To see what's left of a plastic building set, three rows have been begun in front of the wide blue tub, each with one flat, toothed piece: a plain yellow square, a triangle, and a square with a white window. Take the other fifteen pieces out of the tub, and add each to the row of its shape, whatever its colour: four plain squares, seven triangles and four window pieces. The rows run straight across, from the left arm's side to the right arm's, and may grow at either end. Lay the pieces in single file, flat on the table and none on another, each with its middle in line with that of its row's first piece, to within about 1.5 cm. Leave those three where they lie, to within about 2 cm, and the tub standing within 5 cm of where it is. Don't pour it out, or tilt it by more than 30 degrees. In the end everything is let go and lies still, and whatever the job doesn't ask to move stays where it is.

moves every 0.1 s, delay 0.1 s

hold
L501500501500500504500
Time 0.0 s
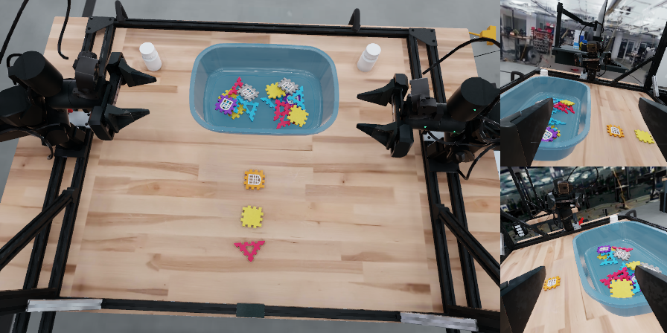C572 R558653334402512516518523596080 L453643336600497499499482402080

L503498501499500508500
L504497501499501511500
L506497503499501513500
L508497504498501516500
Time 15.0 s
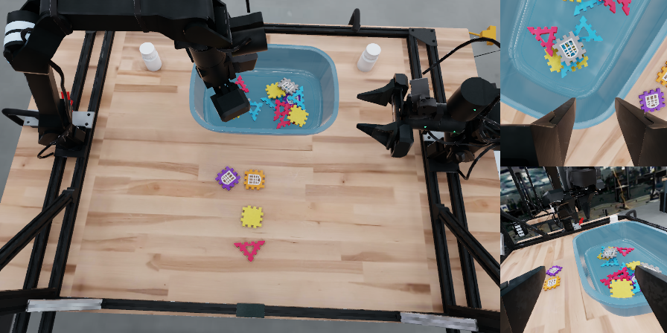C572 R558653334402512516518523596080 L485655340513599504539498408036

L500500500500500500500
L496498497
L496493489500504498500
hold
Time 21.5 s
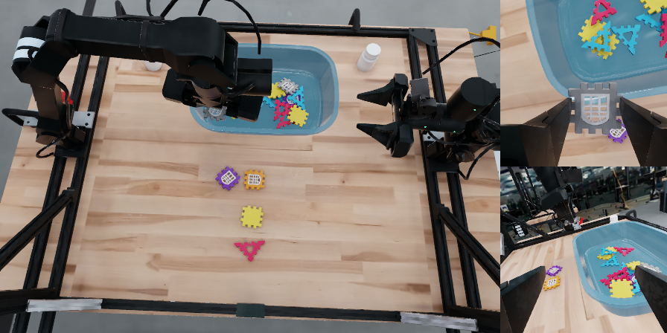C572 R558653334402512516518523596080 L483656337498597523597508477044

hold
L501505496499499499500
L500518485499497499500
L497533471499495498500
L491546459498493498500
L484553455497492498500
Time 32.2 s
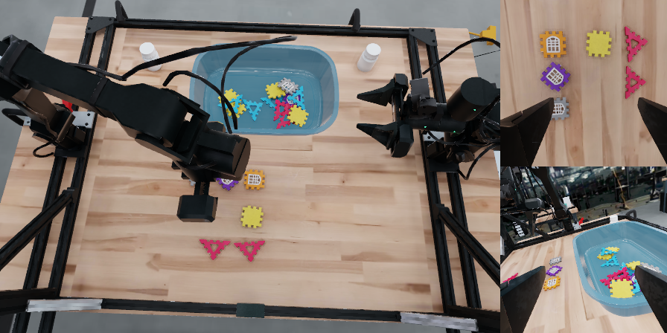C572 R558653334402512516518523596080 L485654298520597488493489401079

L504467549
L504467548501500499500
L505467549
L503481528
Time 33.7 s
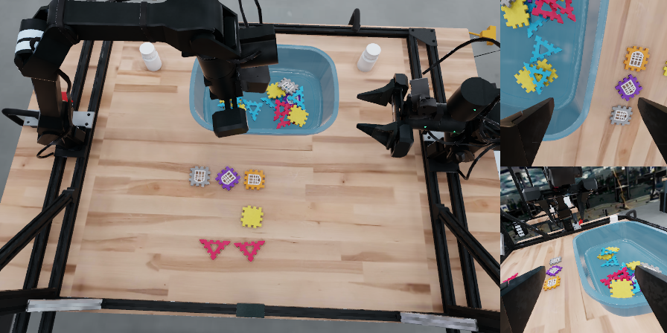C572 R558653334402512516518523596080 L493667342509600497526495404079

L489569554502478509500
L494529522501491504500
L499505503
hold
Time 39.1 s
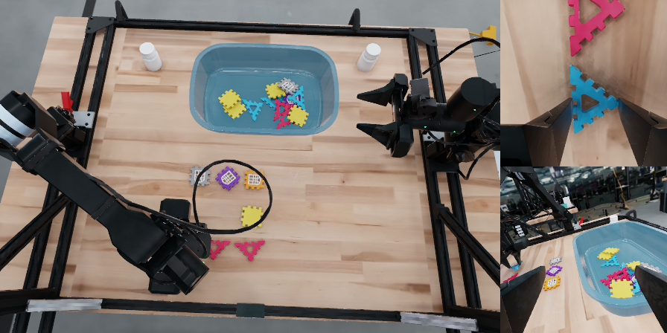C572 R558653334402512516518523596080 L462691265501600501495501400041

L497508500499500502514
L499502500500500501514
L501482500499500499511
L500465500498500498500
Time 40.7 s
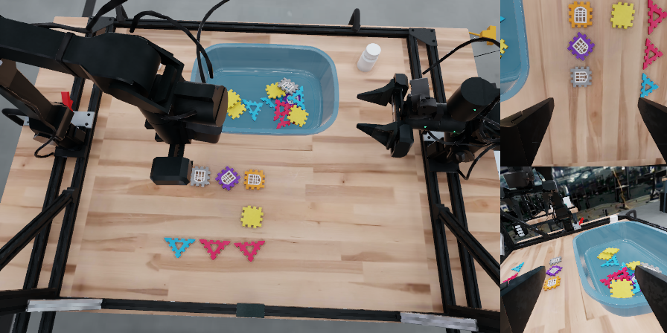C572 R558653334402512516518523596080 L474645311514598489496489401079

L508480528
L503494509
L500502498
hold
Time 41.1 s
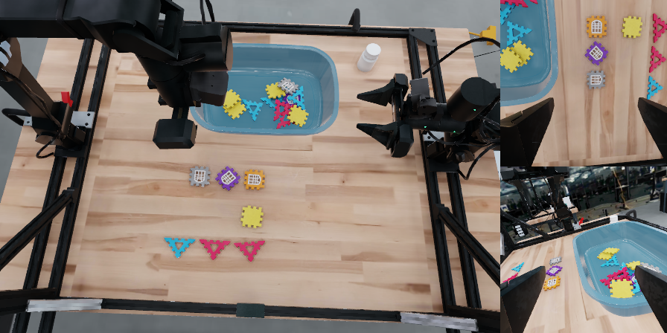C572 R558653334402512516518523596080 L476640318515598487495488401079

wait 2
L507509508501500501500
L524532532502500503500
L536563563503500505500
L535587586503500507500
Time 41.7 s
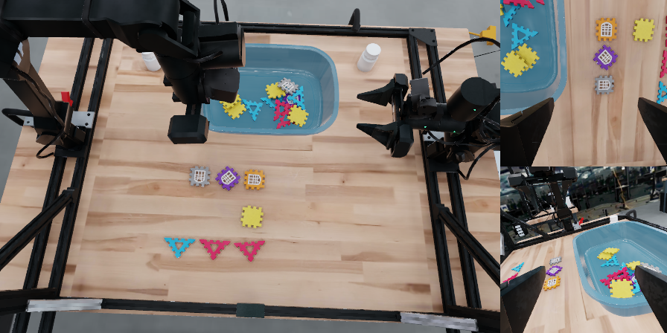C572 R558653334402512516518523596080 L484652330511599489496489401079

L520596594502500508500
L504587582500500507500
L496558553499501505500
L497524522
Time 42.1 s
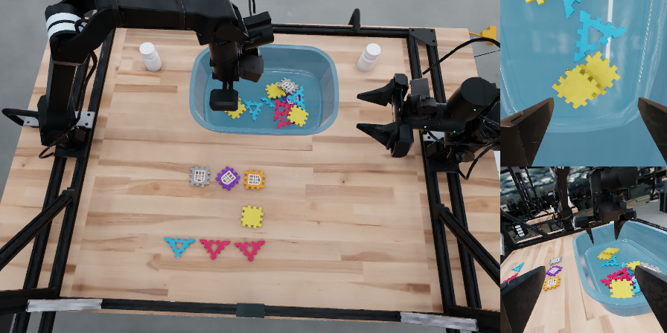C572 R558653334402512516518523596080 L488686363502599490497490401079

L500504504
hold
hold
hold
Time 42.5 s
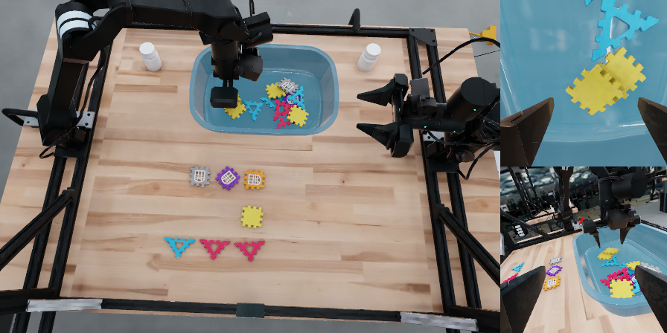C572 R558653334402512516518523596080 L487687363501599489496489401079

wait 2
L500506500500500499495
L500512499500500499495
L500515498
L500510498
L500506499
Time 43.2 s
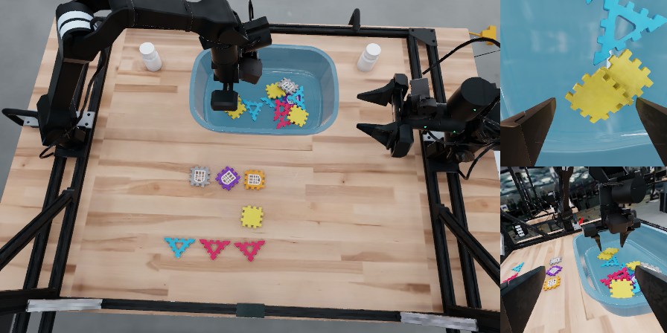C572 R558653334402512516518523596080 L488691363502599490496490401075

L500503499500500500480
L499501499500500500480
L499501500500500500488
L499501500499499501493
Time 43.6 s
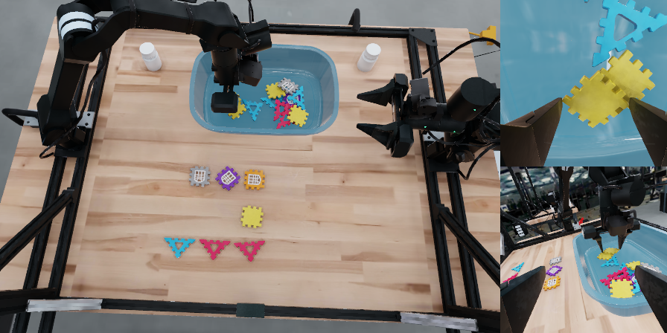C572 R558653334402512516518523596080 L487692362502599490496490401062

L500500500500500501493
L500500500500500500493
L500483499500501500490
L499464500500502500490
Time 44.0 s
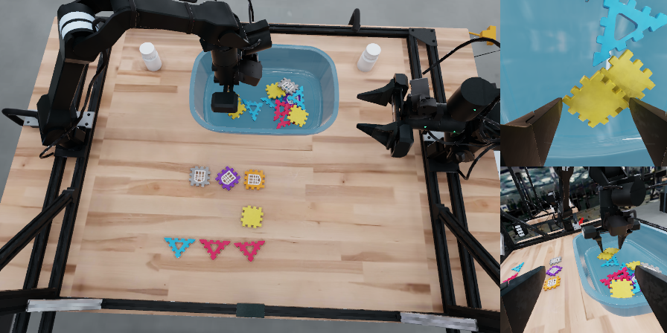C572 R558653334402512516518523596080 L488690363503599489496490401062

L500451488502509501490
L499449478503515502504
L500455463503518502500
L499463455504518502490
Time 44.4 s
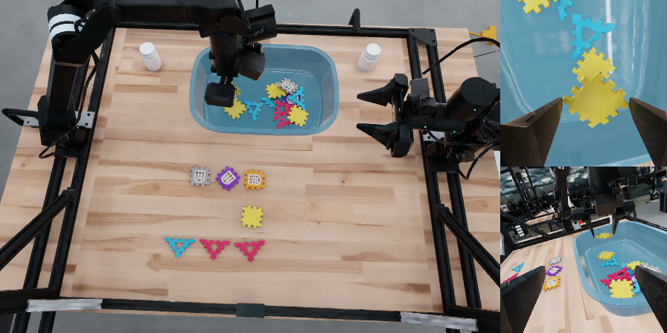C572 R558653334402512516518523596080 L487670355498600492480492402062

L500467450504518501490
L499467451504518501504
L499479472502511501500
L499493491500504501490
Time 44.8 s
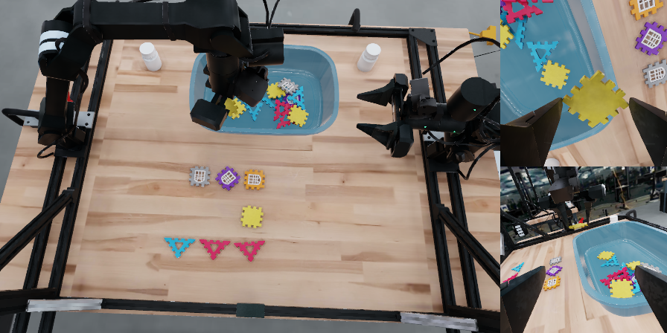C572 R558653334402512516518523596080 L487658336496600497458496409062

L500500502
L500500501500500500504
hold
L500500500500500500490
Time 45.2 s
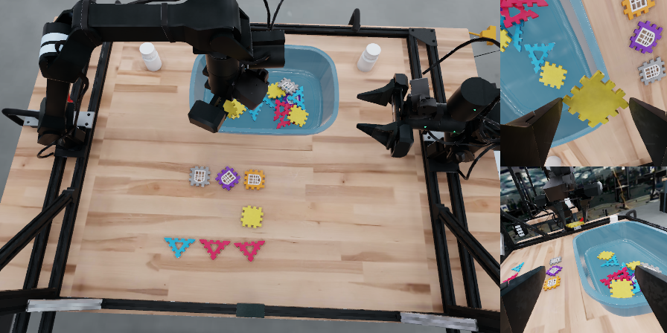C572 R558653334402512516518523596080 L487659337496600497458495409062

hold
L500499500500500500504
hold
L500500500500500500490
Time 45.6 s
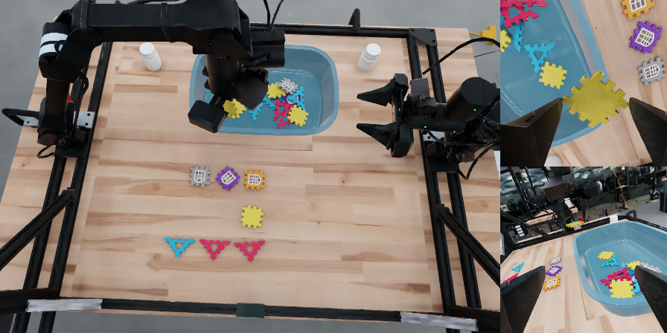C572 R558653334402512516518523596080 L487659337496600497458495409062

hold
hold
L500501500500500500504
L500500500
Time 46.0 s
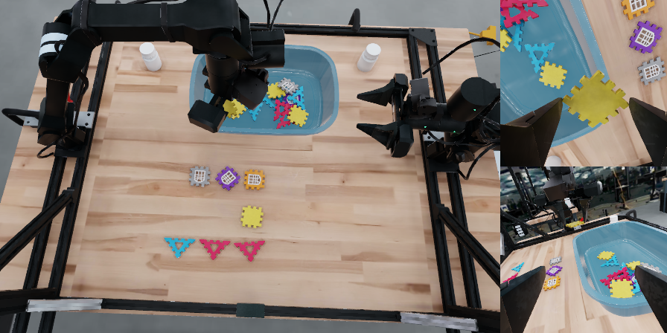C572 R558653334402512516518523596080 L487659337496600497459495409062

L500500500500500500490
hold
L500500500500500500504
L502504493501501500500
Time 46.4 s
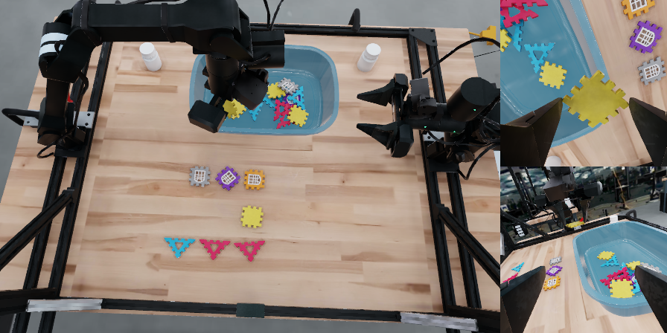C572 R558653334402512516518523596080 L487659337496600497459495409062

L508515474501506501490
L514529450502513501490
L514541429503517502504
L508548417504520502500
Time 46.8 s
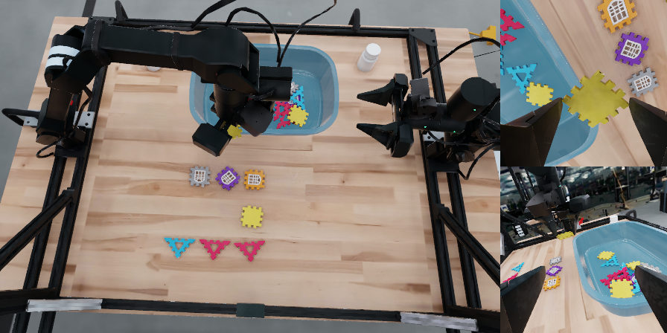C572 R558653334402512516518523596080 L492669320494600500445497416062

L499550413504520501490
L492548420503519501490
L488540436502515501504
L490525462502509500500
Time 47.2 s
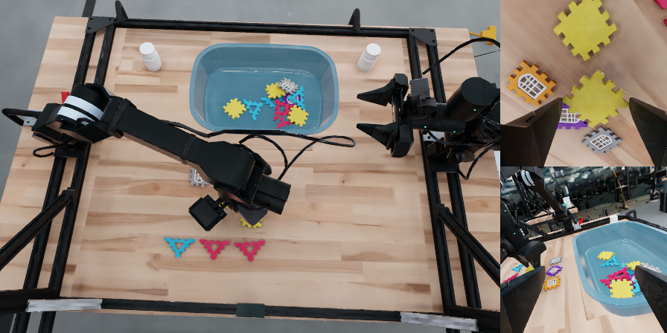C572 R558653334402512516518523596080 L489688288493600506425499434062

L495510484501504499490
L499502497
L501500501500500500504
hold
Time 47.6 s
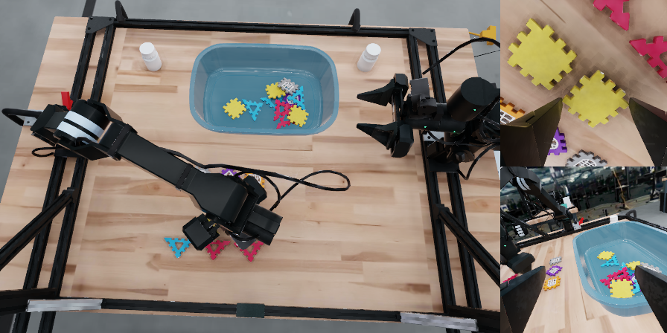C572 R558653334402512516518523596080 L488690284494600507423500436062

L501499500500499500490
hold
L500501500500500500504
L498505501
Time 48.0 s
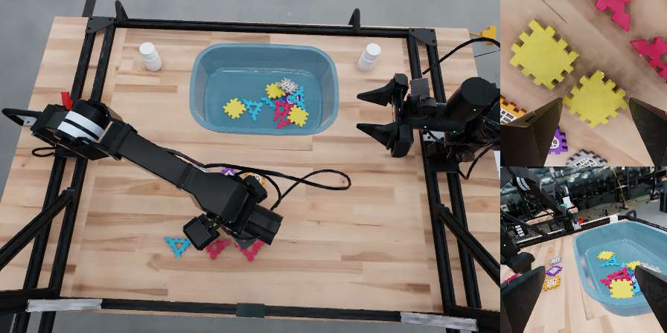C572 R558653334402512516518523596080 L488690284494600507423500436062

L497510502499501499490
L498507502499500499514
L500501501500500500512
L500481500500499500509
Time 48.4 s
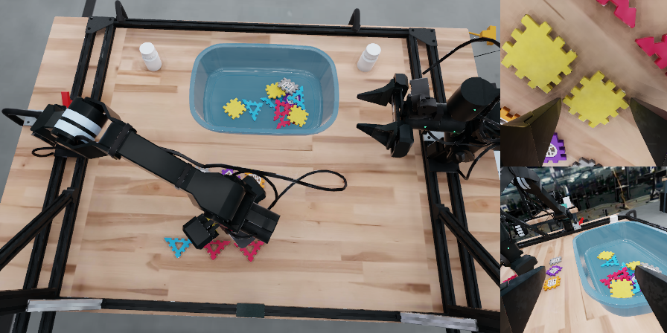C572 R558653334402512516518523596080 L488693285495600506423500436073

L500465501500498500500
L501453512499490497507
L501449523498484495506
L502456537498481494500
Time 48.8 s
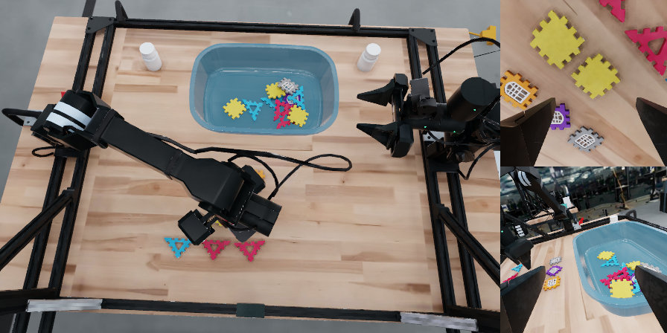C572 R558653334402512516518523596080 L488676289497600505431502428078

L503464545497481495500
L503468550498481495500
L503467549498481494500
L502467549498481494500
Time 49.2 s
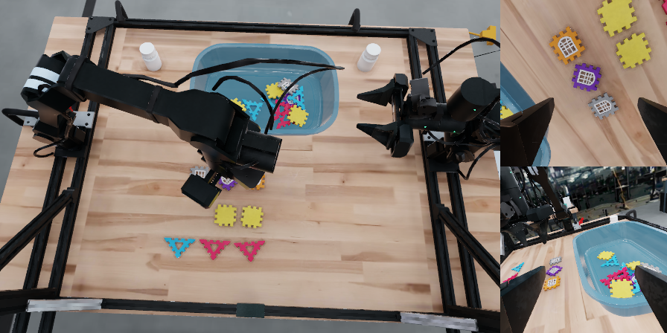C572 R558653334402512516518523596080 L489662308504600502452504412078

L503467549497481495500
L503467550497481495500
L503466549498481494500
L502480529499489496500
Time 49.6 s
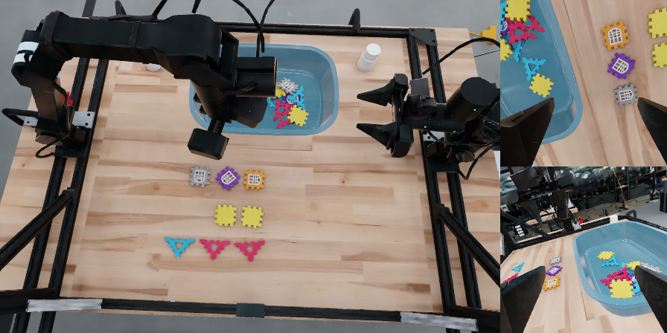C572 R558653334402512516518523596080 L490648328512599501477504403078

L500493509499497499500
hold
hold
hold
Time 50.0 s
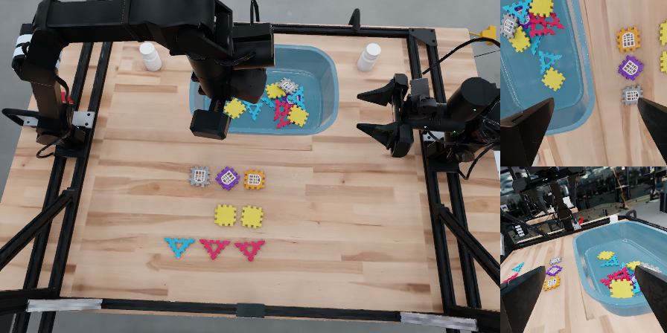C572 R558653334402512516518523596080 L490646330513599501480503402078

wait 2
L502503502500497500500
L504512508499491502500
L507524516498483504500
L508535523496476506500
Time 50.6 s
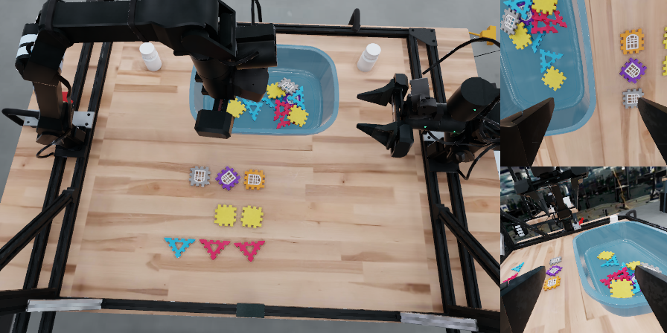C572 R558653334402512516518523596080 L492651333510599501492502400078

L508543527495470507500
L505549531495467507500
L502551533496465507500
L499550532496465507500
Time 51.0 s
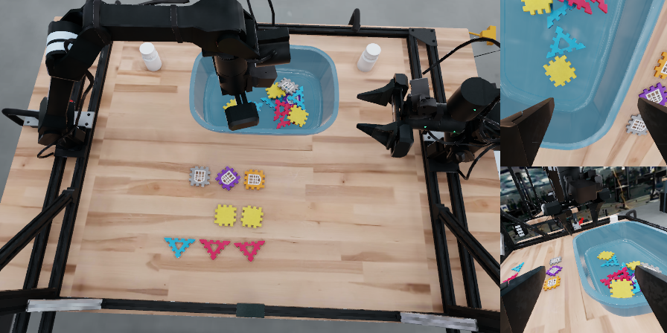C572 R558653334402512516518523596080 L494669345501600498535498406078

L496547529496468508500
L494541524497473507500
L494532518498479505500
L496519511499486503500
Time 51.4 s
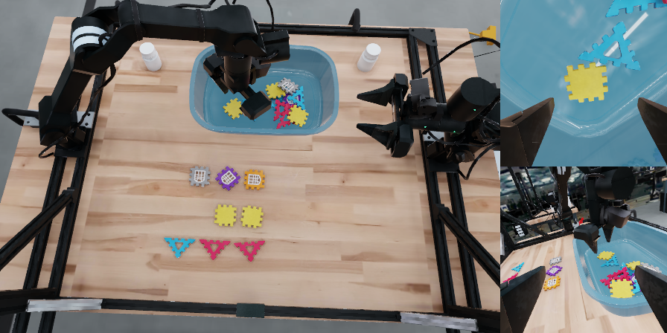C572 R558653334402512516518523596080 L492686355493600493569500427078

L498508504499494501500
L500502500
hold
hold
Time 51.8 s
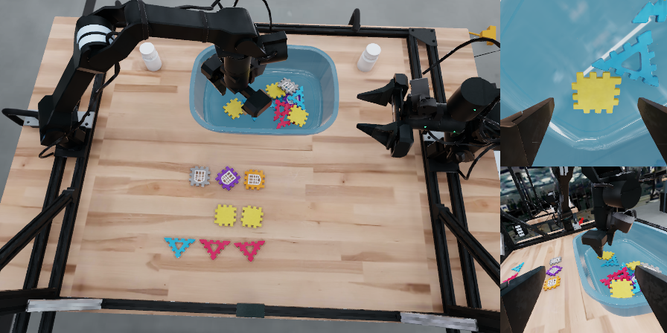C572 R558653334402512516518523596080 L491688356493599492573500431078

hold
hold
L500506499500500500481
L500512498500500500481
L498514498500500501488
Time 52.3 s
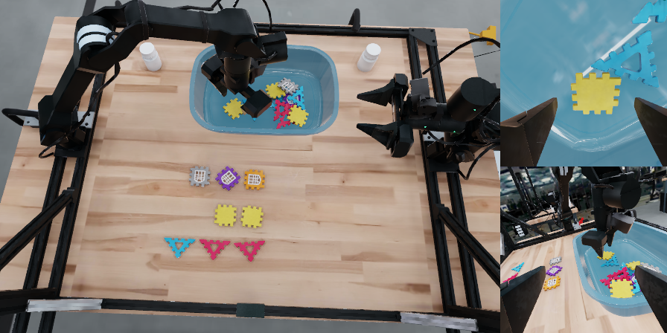C572 R558653334402512516518523596080 L491690356493599492572500431062

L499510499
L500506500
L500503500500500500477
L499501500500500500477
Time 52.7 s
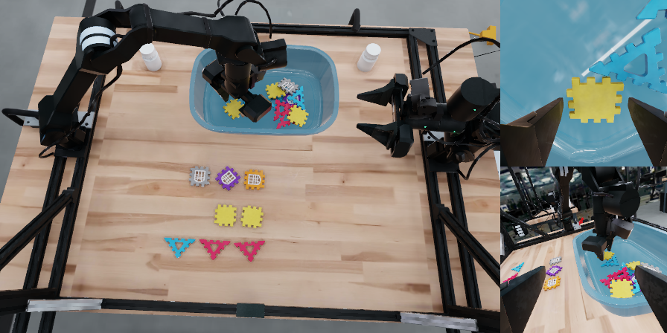C572 R558653334402512516518523596080 L491692355493599492572500431052

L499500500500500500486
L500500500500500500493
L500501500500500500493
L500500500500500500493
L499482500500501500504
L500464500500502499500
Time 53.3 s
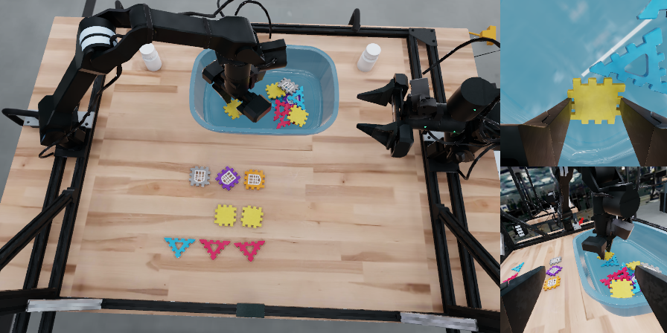C572 R558653334402512516518523596080 L492691356493599492572500431044

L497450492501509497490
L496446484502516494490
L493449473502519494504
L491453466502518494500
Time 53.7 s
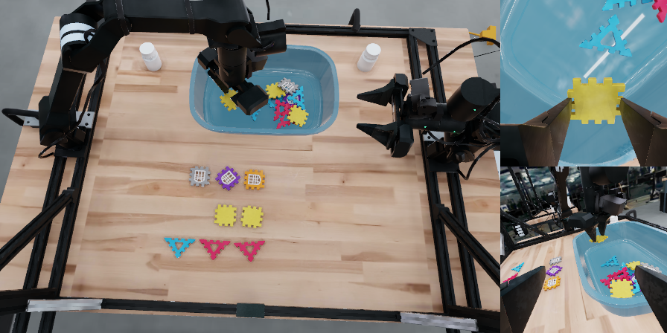C572 R558653334402512516518523596080 L490670350498600494558497419044

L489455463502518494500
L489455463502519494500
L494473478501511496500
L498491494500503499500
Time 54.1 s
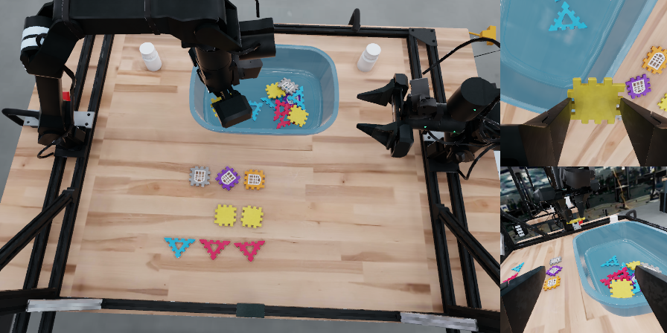C572 R558653334402512516518523596080 L486654336505600496538495407044

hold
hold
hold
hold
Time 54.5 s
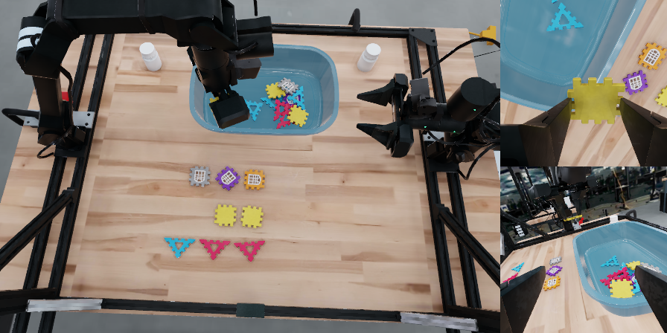C572 R558653334402512516518523596080 L486654337504600496539495408044

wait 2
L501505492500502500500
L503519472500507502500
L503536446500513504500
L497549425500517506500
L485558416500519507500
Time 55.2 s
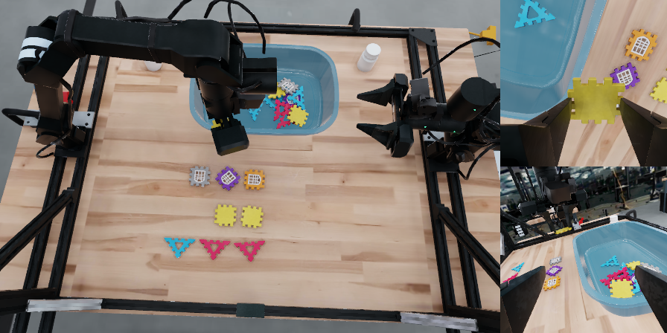C572 R558653334402512516518523596080 L487666318499600496524497403044

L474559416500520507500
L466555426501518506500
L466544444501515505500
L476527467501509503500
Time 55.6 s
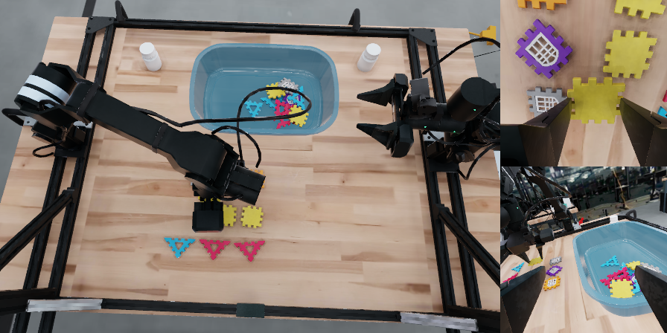C572 R558653334402512516518523596080 L475688289490600498500498400044

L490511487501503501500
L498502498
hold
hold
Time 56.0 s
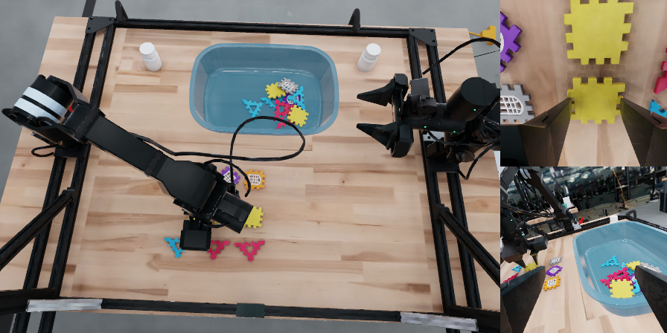C572 R558653334402512516518523596080 L472690285489599499497499400044

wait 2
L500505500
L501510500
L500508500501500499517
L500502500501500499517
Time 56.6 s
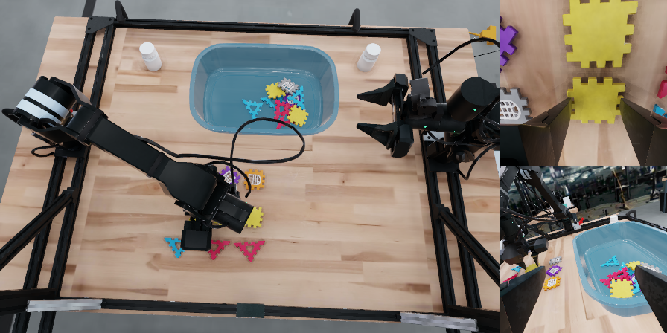C572 R558653334402512516518523596080 L472693285489599500496499400048

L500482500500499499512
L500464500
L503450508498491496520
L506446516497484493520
